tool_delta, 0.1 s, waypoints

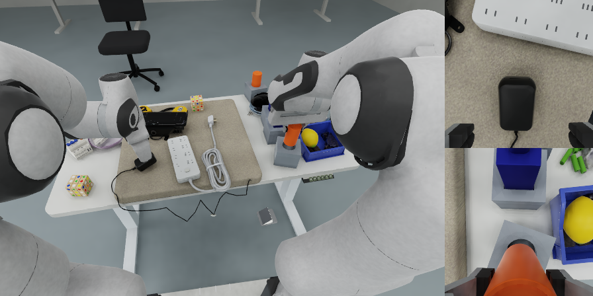R 262 561 639, -1 100 3, 99 1 12, 44. L -291 589 555, -1 100 0, 53 1 -85, 78. Camera 728, 0 72 69, 100 0 0

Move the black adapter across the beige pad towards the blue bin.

R500501489499497500494 L505493509499501501500
